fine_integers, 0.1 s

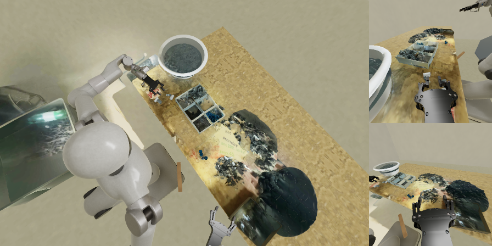R 259 -414 252, 88 40 -26, 42 -91 2, 71. L 382 312 60, 31 -89 -33, -94 -33 2, 31. Camera 212 -193 1046, 17 24 -96, 82 -57 0
25939,-41440,25216,-22584,-5145,-17329,7060,38249,31159,5968,17420,-12085,12164,3051

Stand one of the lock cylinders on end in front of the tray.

25939,-41440,25216,-22584,-5145,-17329,7060,38880,29319,5690,18182,-15880,9062,2969
